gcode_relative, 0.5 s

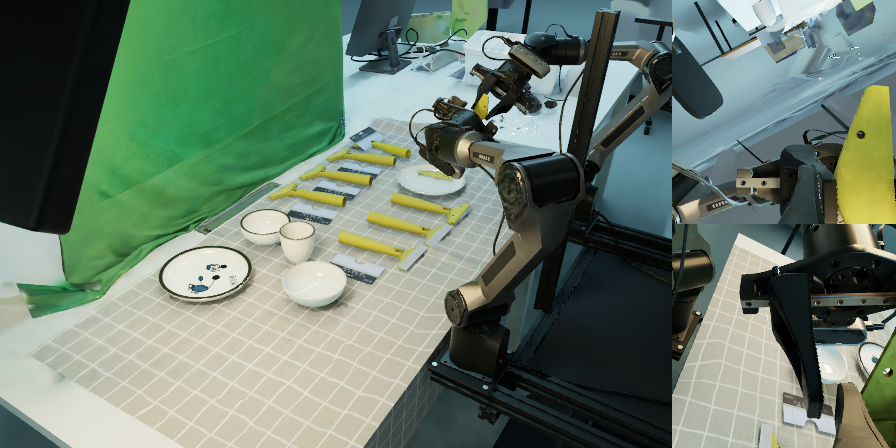R 149 -33 323, 11 94 -32, 89 5 46, 28. L 157 -6 310, 13 -98 -13, 88 6 47, 56. Camera -250 1087 746, 48 -71 -52, -83 -56 0

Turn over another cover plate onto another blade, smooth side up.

T1 G91 G1 X-0.8 Y-0.2 Z0.2 A0.0 B0.0 C0.0 S21.3
T2 G91 G1 X-1.6 Y-11.8 Z3.8 A0.0 B0.0 C0.0 S56.4
